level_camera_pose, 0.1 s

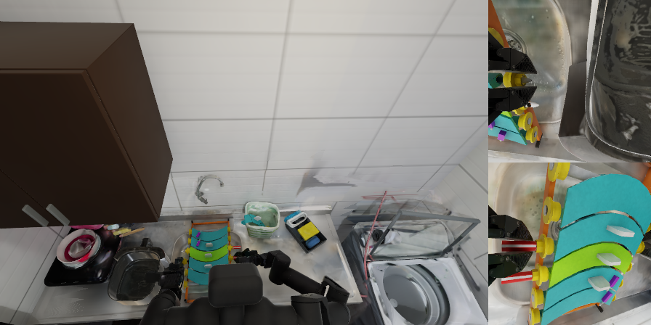R -7 1310 496, -59 75 32, -8 -44 89, 16. L -325 1307 467, -5 79 61, -7 -62 78, 20. Camera 1352, 2 72 70, 100 -3 0
R498827374441575532492456589016 L419827367495579561493438578020

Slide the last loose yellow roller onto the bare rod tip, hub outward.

R498827374442575532492456589000 L422826367495579561492438578000
